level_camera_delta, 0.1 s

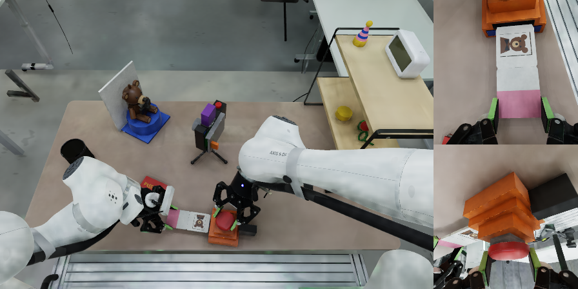R 37 790 236, -40 77 -50, 79 0 -62, 55. L -130 848 260, 57 82 -9, -15 0 -99, 57. Camera 879, 1 85 53, 100 -2 0

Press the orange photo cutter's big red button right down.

R500500500500500500461 L508500499500500500460
